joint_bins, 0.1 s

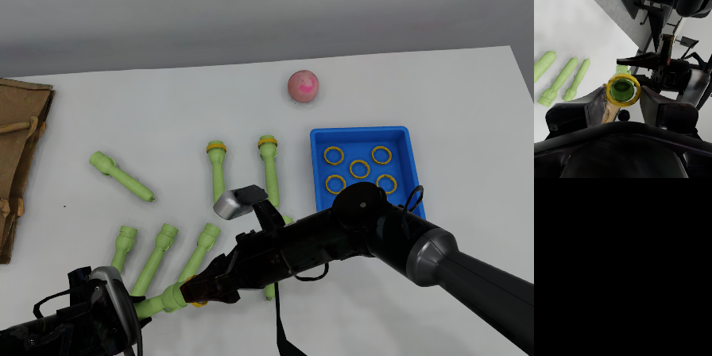R joints 29 113 -68 83 57 -50, 245 92 226, -18 88 -44, -39 35 85, 39. L joints -8 73 -31 -39 40 96, 223 185 176, 28 -46 -84, 95 28 16, 22. Camera 166 18 747, 38 -4 -92, -8 -100 0

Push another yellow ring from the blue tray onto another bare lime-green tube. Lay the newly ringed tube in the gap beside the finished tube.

128 128 128 128 128 128 0 128 128 128 128 128 128 0
